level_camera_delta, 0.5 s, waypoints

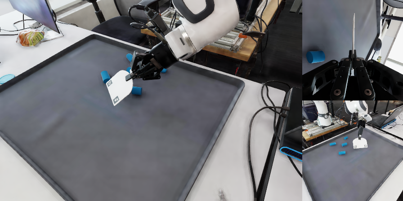R -93 368 463, -85 53 -7, -51 -84 -21, 3. Camera 474, -5 72 70, 100 6 0

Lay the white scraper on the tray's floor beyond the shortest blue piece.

R459526474501512498497
